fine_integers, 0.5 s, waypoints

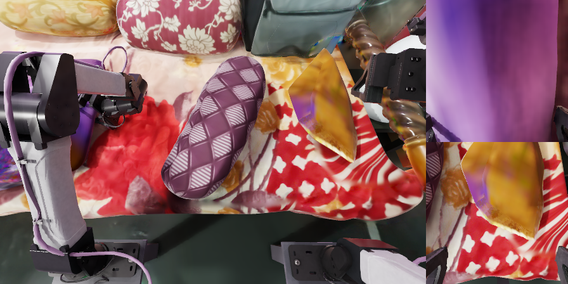R 279 -298 395, 48 -7 -87, -13 -99 1, 89. L 411 422 151, 2 97 -25, -7 -24 -97, 89. Camera 55 -3 648, 45 1 -90, 1 -100 -1
27912,-29793,39520,29954,-1952,7826,8930,41066,42211,15104,-18183,765,258,8904

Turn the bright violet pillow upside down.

27900,-29794,39503,29955,-1951,7820,8919,41475,43759,15009,-18516,349,-4,3824
